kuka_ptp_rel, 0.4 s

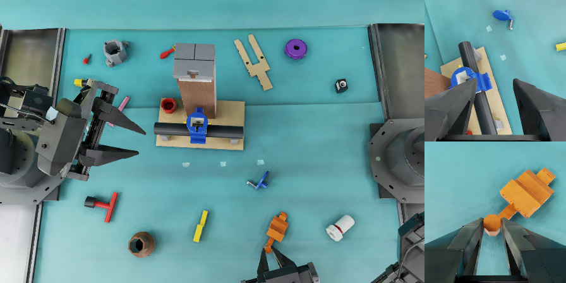R joints 47 40 -6 -37 91 133, -208 -113 30, 75 15 -65, 25 -97 7, 13. L joints 2 -36 40 -13 34 38, -16 136 269, -11 -77 -62, -88 36 -30, 31. Camera -158 -3 784, 26 2 -96, 0 -100 -2

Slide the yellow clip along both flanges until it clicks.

R: GRIP(0.0)
L: PTP_REL {A1 1.17, A2 22.50, A3 -14.79, A4 -8.98, A5 14.84, A6 28.61}
L: GRIP(29.8)
